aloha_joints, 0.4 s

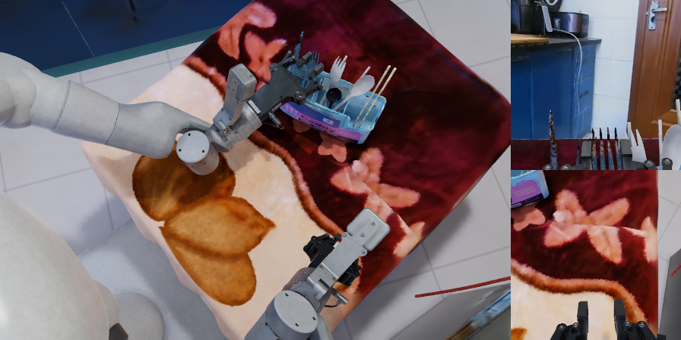R joints 70 64 -109 -126 100 5 -51, 408 -166 171, 66 14 -74, 21 -98 0, 22. L joints -31 17 77 -59 -39 -42 49, 578 117 161, 99 2 13, 0 -99 11, 23. Camera 218 -186 1020, 18 23 -96, 79 -61 0
[-0.535, 0.302, 1.337, -1.032, -0.686, -0.735, 0.859, 0.33, 1.230, 1.123, -1.894, -2.194, 1.739, 0.088, -0.889, 0.31]

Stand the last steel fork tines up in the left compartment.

[-0.534, 0.302, 1.334, -1.027, -0.687, -0.735, 0.853, 0.53, 1.230, 1.123, -1.894, -2.194, 1.739, 0.088, -0.889, 0.31]
